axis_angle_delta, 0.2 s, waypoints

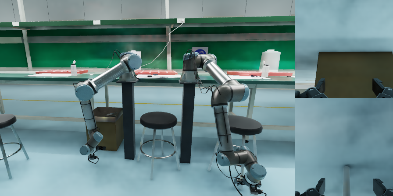R -388 -620 91, 59 -11 -80, 16 99 -3, 88. L -67 530 128, 90 0 -43, 0 100 1, 88. Camera -1438 -62 949, 97 10 -24, 11 -99 0

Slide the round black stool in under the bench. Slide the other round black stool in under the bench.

right rotation: 0.96 -0.27 -0.12 0.1
left position: -7.7 -2.1 -2.0; rotation: 0.29 0.51 0.81 6.8
